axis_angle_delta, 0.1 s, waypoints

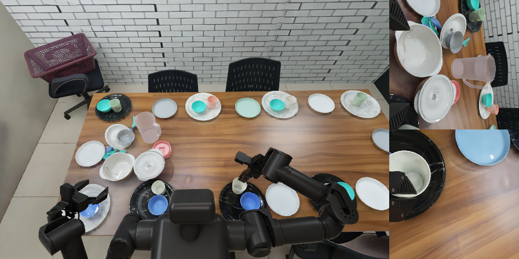R 307 -274 158, 0 28 -96, 92 -38 -10, 6. L 261 461 252, 76 -28 -58, -34 -94 0, 108. Camera -89 -24 1273, 55 0 -84, -1 -100 -1

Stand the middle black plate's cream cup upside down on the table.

right position: 0.1 0.1 0.2; rotation: 0.53 -0.85 0.03 0.9; gripper: 0.0
